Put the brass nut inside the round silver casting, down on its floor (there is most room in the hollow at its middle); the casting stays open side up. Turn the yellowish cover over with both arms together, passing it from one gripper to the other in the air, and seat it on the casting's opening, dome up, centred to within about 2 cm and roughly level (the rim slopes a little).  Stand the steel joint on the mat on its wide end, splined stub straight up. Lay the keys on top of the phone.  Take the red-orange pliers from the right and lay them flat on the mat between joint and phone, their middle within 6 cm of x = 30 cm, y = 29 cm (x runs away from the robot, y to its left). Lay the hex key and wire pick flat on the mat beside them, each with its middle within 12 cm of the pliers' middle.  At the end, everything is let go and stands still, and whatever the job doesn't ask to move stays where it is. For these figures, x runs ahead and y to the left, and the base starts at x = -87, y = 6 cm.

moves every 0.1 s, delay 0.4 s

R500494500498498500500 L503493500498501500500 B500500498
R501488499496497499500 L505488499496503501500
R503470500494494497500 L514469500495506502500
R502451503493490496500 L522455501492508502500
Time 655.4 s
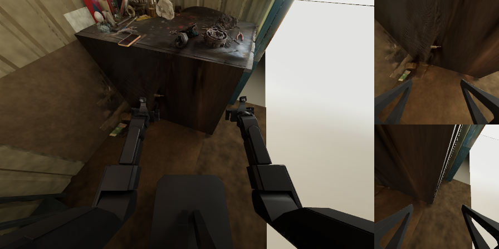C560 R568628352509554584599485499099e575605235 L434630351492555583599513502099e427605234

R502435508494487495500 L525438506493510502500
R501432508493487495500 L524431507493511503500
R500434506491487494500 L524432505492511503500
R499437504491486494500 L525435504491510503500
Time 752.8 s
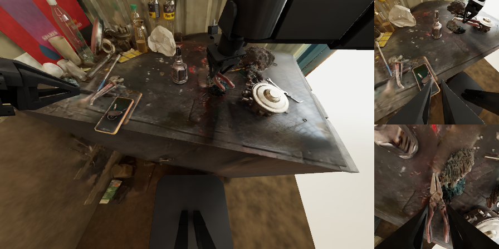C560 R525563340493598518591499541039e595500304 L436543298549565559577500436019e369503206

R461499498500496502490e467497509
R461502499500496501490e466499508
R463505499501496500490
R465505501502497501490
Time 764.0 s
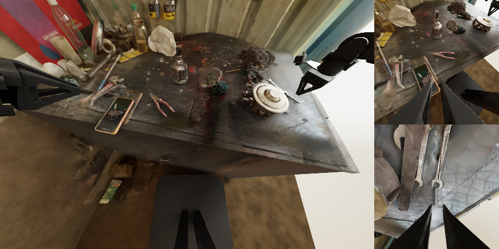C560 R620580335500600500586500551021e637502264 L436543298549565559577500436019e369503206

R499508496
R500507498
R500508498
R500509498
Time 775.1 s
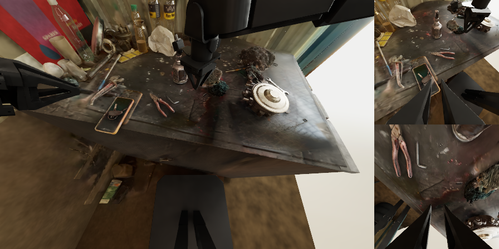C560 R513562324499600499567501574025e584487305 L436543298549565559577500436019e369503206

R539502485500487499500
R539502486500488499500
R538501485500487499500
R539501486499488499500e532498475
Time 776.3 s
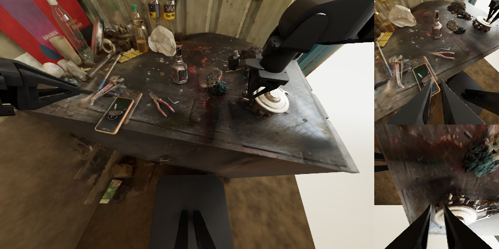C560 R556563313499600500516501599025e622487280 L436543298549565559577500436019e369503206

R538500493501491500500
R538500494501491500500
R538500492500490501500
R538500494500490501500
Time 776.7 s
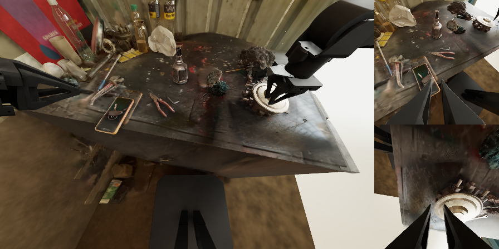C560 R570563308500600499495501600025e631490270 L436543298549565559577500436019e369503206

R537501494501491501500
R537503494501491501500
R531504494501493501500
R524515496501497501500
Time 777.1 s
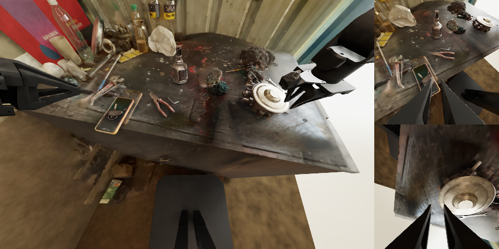C560 R585564304500600498477502597025e637493260 L436543298549565559577500436019e369503206

R516522496
R512523494498500501500
R510517496
R506510498
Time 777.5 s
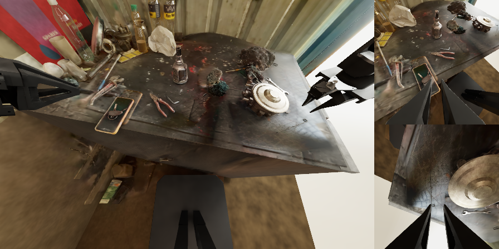C560 R597566303501600501465499594025e642498252 L436543298549565559577500436019e369503206

R506509497
R506509498
R505510497
R504508498
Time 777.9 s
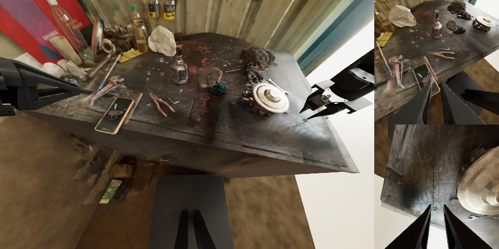C560 R601574301500600499465501593025e643503251 L436543298549565559577500436019e369503206

R504507498
R504506498
R504506498
R504506498
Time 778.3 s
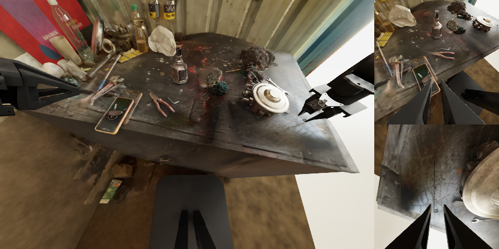C560 R602577301500600499464501593025e644504250 L436543298549565559577500436019e369503206

R503504498
R502502498
R501500498
R501500498
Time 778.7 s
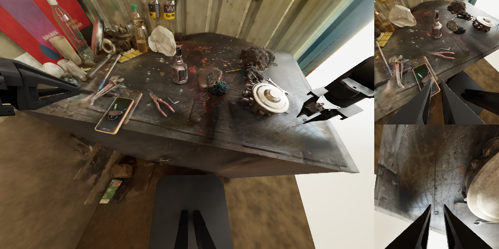C560 R603579301500600499464501593025e644505250 L436543298549565559577500436019e369503206

R501501498
R501501498
R501500499
hold
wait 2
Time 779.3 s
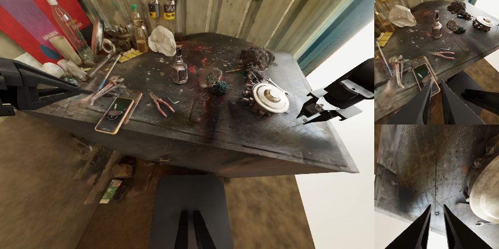C560 R604580300500600499465501594025e644506249 L436543298549565559577500436019e369503206

hold
R500504499
R501508500
R501511499
R500511500
R500510500
R499506500
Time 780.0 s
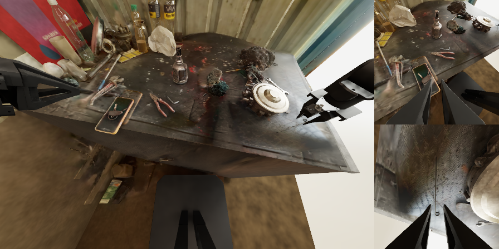C560 R604582300500600499465501594025e644507249 L436543298549565559577500436019e369503206

R498505500
R498506501
R498508500
R498506500
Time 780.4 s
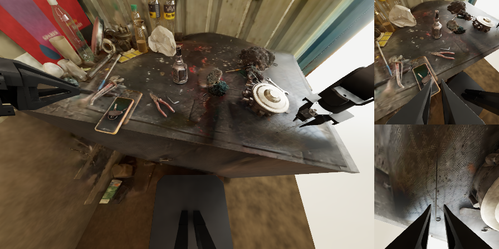C560 R605585300500600499465501594025e644508250 L436543298549565559577500436019e369503206

R498504500e498495504
R497502501e498494503
R499502500
R497501499
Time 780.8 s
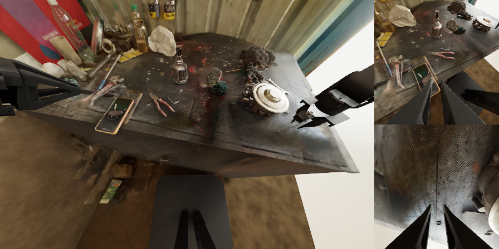C560 R605587300499600499466501594025e644508250 L436543298549565559577500436019e369503206

R497501499
R497501499
R497501499
R497501500
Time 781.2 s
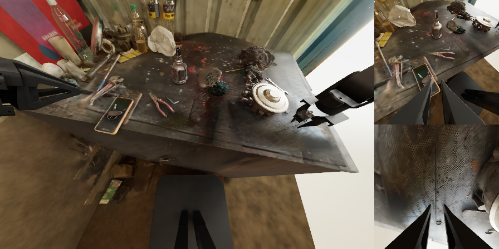C560 R605587301499600500467499594025e644508250 L436543298549565559577500436019e369503206

R497501499
R497501500500499500475
R497501500500499500475
R498501500500499500487
R498501499500498499491
R498501499500499499491
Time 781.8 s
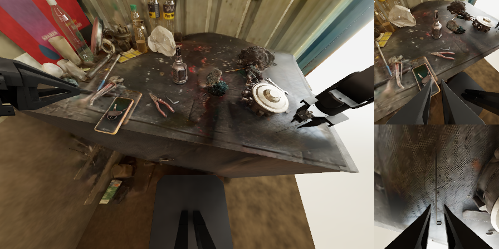C560 R605587301499600500467499594013e644508250 L436543298549565559577500436019e369503206

R497501499500499500491
R498501498
R498501498
R498501499
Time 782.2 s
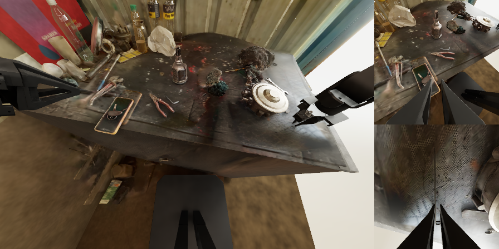C560 R605587301500600501467499594009e644507250 L436543298549565559577500436019e369503206

R498501499
R498501499
R498501499
R498501499
R498500499
R499496499
R499492499
R497474499
R496457504
R490447512504500500491
R484449512
R478463515502504499491
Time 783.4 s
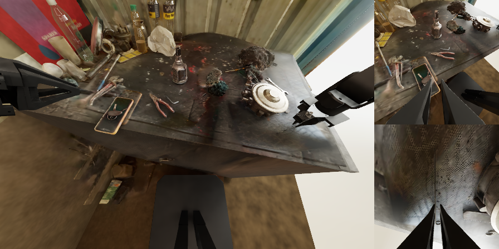C560 R604585299499600497466503594009e644505250 L436543298549565559577500436019e369503206

R474475516502508499491
R477486509500507499491
R474492509500507499491
R468495512501511500491
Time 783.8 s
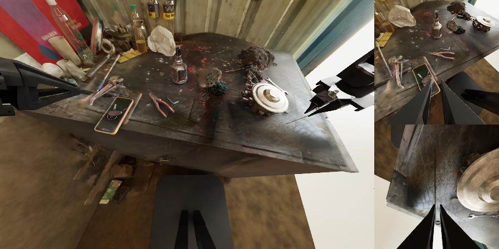C560 R597566303499600500468500595009e642498252 L436543298549565559577500436019e369503206

R465497511501510500491e488497524
R465497509501510500491e488499523
R463499510500511501491
R462497511500510500491
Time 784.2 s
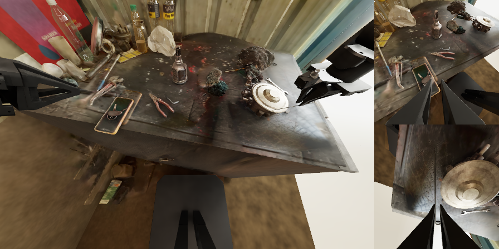C560 R586563307499600499483501599009e637492260 L436543298549565559577500436019e369503206

R462496512501510500491
R463498510501511501491
R463498510500510501491
R463497510500510501491
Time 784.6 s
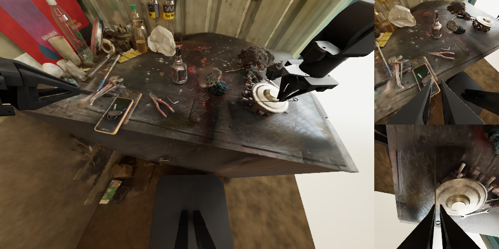C560 R572563312501600499501501600009e631489269 L436543298549565559577500436019e369503206

R462497512501511501491
R462497511501511501491
R462497510500510501491
R461497511500510501491
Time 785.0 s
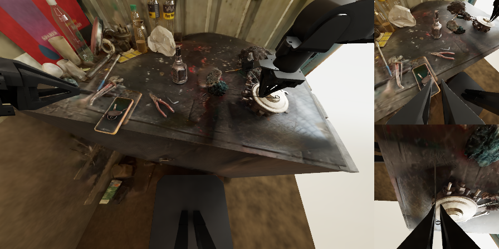C560 R559563316501600499519500598009e621486280 L436543298549565559577500436019e369503206

R462496514501512502491
R462496516501512502491
R463496518501513502491
R462496518501514502491
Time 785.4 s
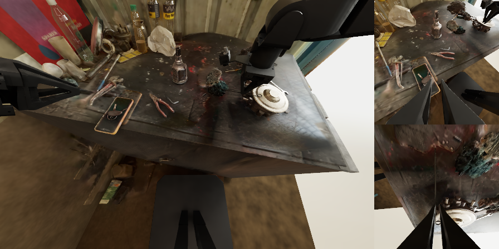C560 R545563319502600499535500594009e610484289 L436543298549565559577500436019e369503206

R462497518501513501491
R462498518501513502491
R462499518501512502491
R464504517501510502491e465504514
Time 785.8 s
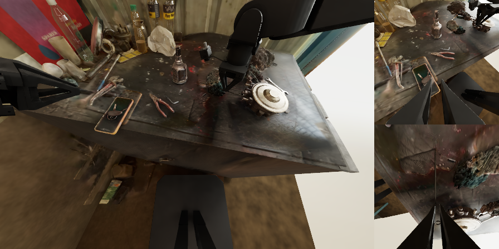C560 R531564323502600499551500586009e597483298 L436543298549565559577500436019e369503206

R464509518501509502491
R468512517501509501491
R468516516500509502491
R468516516500509502491
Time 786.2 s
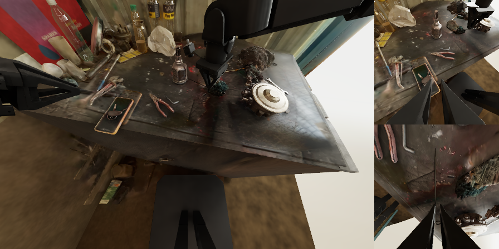C560 R517565327502600500563499578009e583485304 L436543298549565559577500436019e369503206

R467515516500509502491
R470516515500508502491
R474516514500506502491
R480514513500506502491e485522506
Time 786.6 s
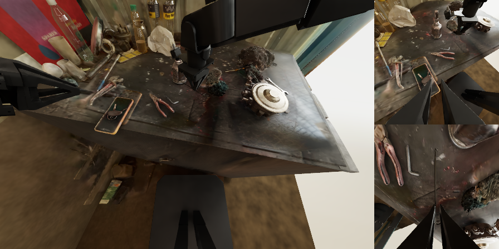C560 R506572331503600500570498572009e570489309 L436543298549565559577500436019e369503206

R484511512500506502491e489519505
R490504509500504503491
R493503508500503502491
R495504508500503502491
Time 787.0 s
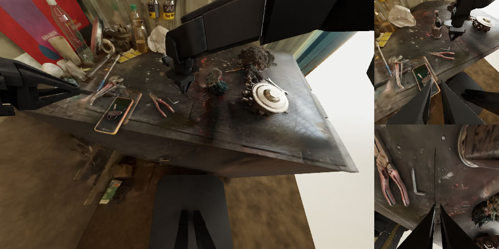C560 R496580335503600500574498567009e560496312 L436543298549565559577500436019e369503206

R494507507500502502491
R495507506
R497503507
R498503507501503501491
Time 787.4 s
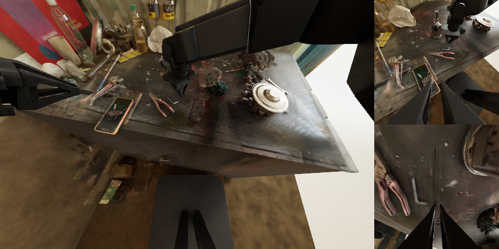C560 R494583335502600500576499565009e558500313 L436543298549565559577500436019e369503206

R498504507
R497504505
R498503506
R500502506
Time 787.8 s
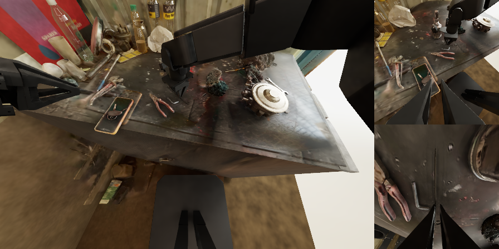C560 R492585335501600500575500566009e556502313 L436543298549565559577500436019e369503206

R500501507
R500500506
R500499506
R500499506
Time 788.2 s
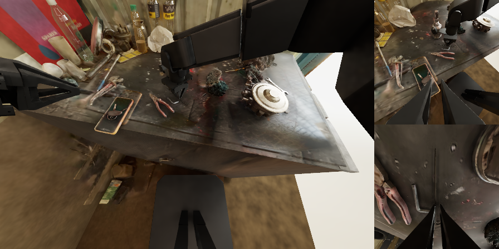C560 R492587335501600500576500566009e556503313 L436543298549565559577500436019e369503206

R500499506
R500499505
R499499503
hold
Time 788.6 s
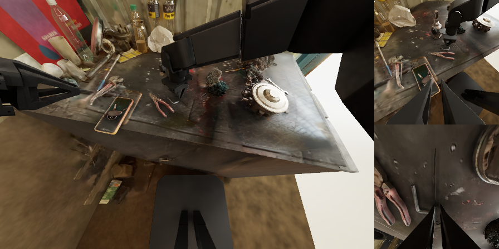C560 R492587336501600500576500565009e556503313 L436543298549565559577500436019e369503206

hold
hold
hold
R500500500500500500516
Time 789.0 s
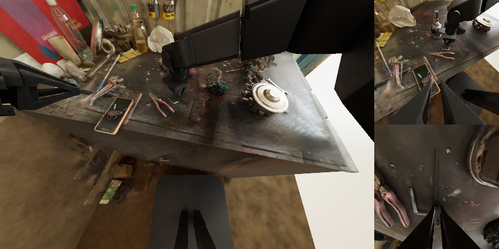C560 R492587337501600500577500564009e556503313 L436543298549565559577500436019e369503206

R500500500500500500516
R500500500500500500514
hold
hold
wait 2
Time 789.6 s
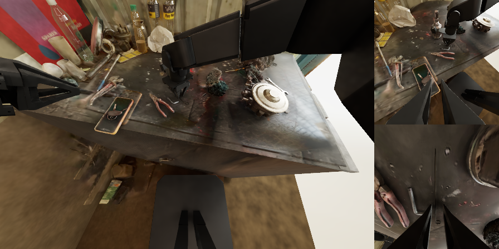C560 R492587337501600500577500564024e556503313 L436543298549565559577500436019e369503206

R500495500
R500491500
R505474500
R510459499
R519446500
R531447500
R537455496
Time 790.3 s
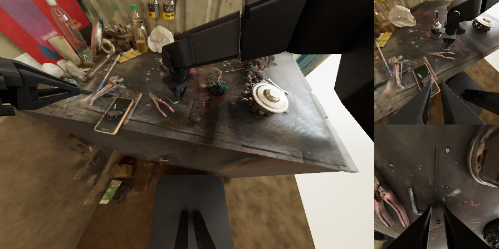C560 R493586337502600499577499564024e558501313 L436543298549565559577500436019e369503206

R534458494
R521469494
R512480495
R504492494
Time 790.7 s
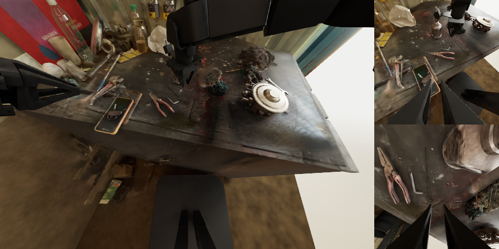C560 R503568338502600500578499563024e566491310 L436543298549565559577500436019e369503206

R502496494
R502496496
R502496496
R502496496
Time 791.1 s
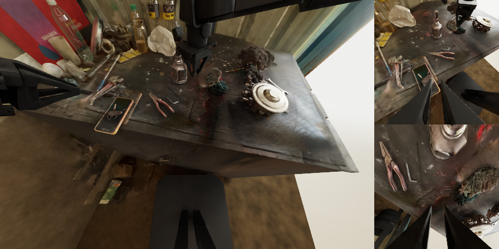C560 R508560337501600501577499564024e573485307 L436543298549565559577500436019e369503206

R501496497
R500497498
hold
hold
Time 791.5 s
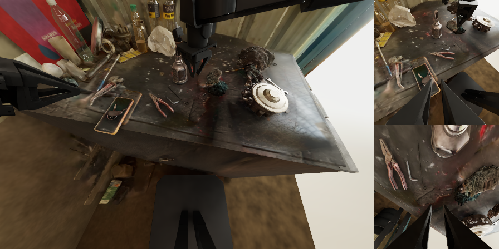C560 R508560337501600500577499564024e574485307 L436543298549565559577500436019e369503206

hold
hold
hold
hold
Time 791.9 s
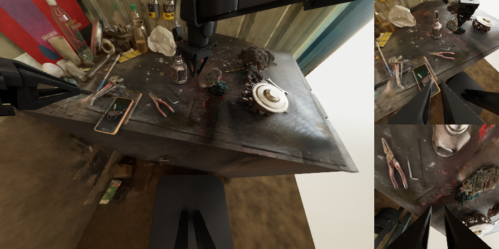C560 R508559336501600500577499564024e574484306 L436543298549565559577500436019e369503206

hold
hold
hold
hold
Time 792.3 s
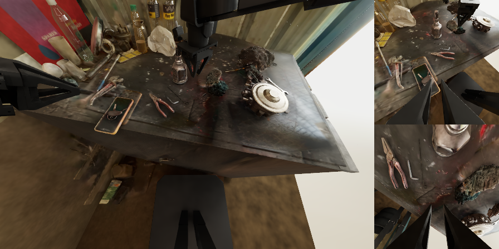C560 R508559336501600500577499564024e574484306 L436543298549565559577500436019e369503206

hold
hold
hold
hold
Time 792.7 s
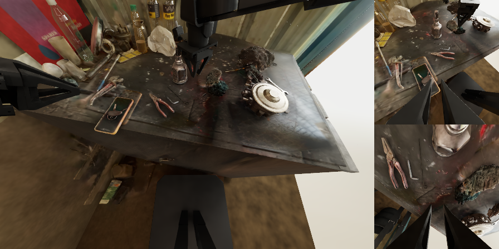C560 R508559336501600500577499564024e574484306 L436543298549565559577500436019e369503206

done
